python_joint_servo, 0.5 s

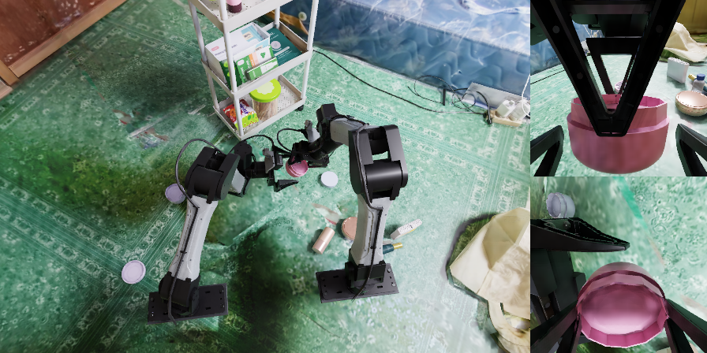R joints 1 119 75 -37 -29 4, 395 -138 188, 11 48 -87, 2 -88 -48, 71. L joints -24 152 74 64 65 19, 394 -115 161, 0 -99 -11, -99 1 -10, 98. Camera -114 14 1070, 47 -3 -88, -11 -99 -2
right.servo_j([0.026, 2.076, 1.302, -0.653, -0.499, 0.074])
right.gripper.move(0.071)
left.servo_j([-0.427, 2.655, 1.286, 1.110, 1.134, 0.338])
left.gripper.move(0.098)

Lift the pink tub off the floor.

right.gripper.move(0.030)
left.servo_j([-0.434, 2.658, 1.291, 1.131, 1.129, 0.322])
